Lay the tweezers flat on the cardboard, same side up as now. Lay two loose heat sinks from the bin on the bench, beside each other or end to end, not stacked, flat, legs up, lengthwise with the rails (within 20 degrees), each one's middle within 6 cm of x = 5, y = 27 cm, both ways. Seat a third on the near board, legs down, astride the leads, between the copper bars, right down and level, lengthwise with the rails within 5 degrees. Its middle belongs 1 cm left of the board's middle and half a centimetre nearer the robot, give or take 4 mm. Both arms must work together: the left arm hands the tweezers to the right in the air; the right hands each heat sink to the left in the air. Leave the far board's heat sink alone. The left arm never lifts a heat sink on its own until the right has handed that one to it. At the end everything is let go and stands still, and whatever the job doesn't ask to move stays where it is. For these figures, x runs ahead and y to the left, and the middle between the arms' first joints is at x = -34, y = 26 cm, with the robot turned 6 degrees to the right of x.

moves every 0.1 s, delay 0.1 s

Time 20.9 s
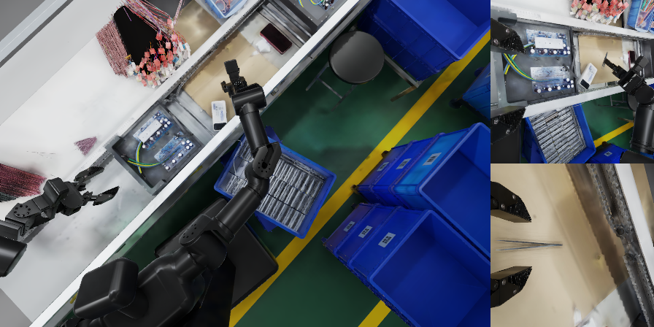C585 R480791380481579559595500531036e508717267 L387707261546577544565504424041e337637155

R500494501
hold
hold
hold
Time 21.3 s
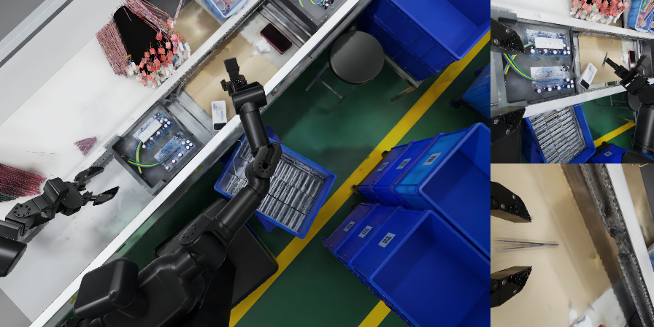C585 R479788381481578559595500531036e508716267 L387707261546577544565504424041e337637155

hold
R498499500e500500500
R493496504503501502500e501502498
R488492510506503506500e503506496
R484489513508505509500e505509494
R485483515510507511500e507510491
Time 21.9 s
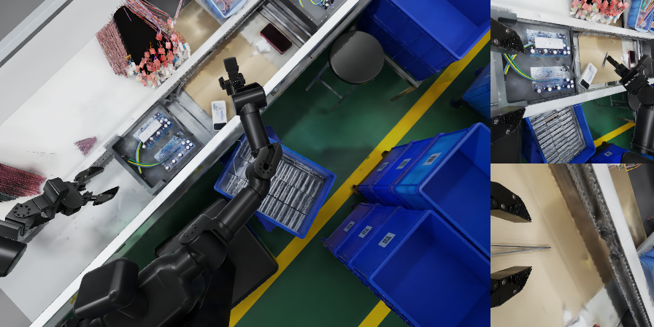C585 R476785384479574564596504528036e509717266 L387707261546577544565504424041e337637155

R490477516512510513500e510511488
R500472516512515515500e512512486
R513469514512519516500e514512483
R529466511511522517500e516510481
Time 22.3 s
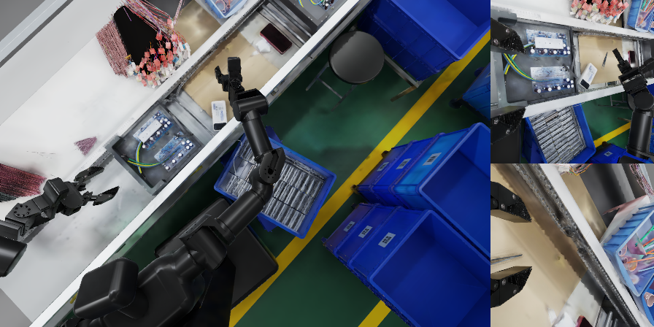C585 R474774391479557579597520511036e513722261 L387707261546577544565504424041e337637155

R545467505509525518500e518508479
R560468499507529518500e519505478
R571472491505530518500e520502477
R577476482503530517500e520499476
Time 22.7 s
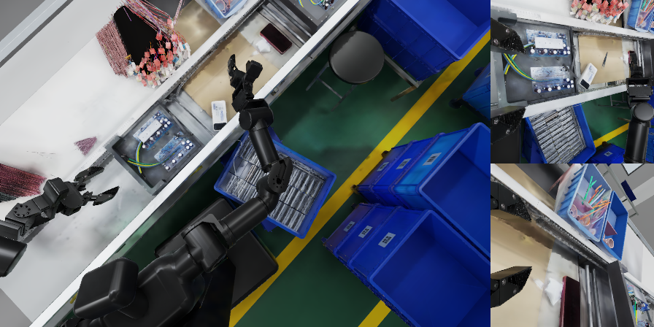C585 R495760393500543590586546478036e520724253 L387707261546577544565504424041e337637155

R579482474500530517500e520496476
R575485469499529516500e518493478
R569487466499527514500e517491480
R558490464498523513500e515489481
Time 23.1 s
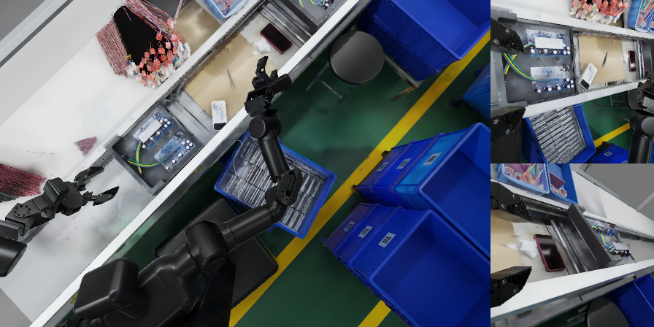C585 R527753382528547584555564446036e527722244 L387707261546577544565504424041e337637155

R547493466497520511500e513489484
R536494471498516509500e510490488
R524496478499511507500e507492490
R515498486499507504500e504495494
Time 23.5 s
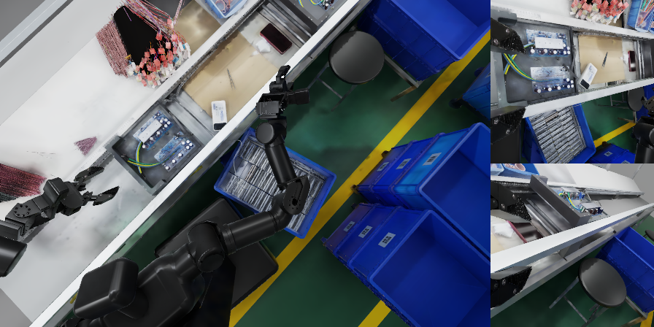C585 R545751369541555573528568433036e532719238 L387707261546577544565504424041e337637155

R506498494e502498498
hold
hold
hold
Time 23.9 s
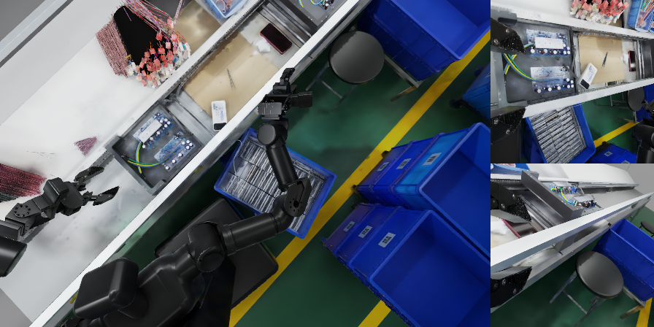C585 R547750367542557571524569431036e533718236 L387707261546577544565504424041e337637155

hold
R505508497499499498500e501502497
R515529491497498494500e502510489
R526560479495495489500e502520478
R527594463491491487500e501530467
R517624445486486487500e497536459
